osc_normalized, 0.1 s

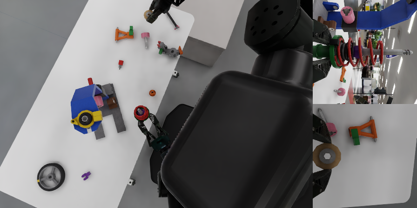R 419 -526 99, 50 6 -86, 14 -99 1, 52. L 254 -56 111, 82 -57 1, -57 -82 2, 26. Camera 161 16 958, 7 -16 -98, -93 -38 0

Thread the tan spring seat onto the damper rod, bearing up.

[-0.021, 0.085, 0.054, -0.002, -0.003, 0.059, 0.77, 0.000, 0.000, 0.000, 0.000, 0.000, 0.000, 1.00]
